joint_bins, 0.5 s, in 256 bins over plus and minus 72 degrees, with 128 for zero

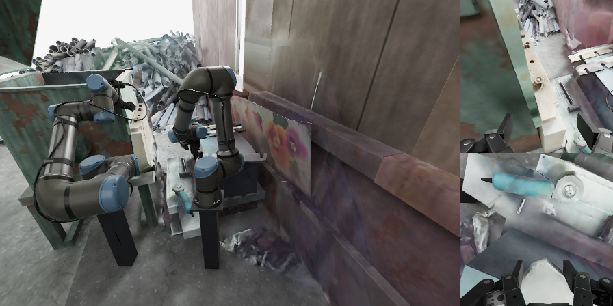R joints -51 -101 -134 -36 85 -92, 410 -152 -3, 4 -6 -100, 76 65 -1, 58. L joints -69 -18 -134 -66 83 13, 259 198 406, 80 15 -59, 11 -99 -10, 87. Camera -829 -426 742, 88 3 -48, 4 -100 0

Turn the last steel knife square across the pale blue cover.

119 118 143 123 128 136 167 128 128 128 128 128 128 254
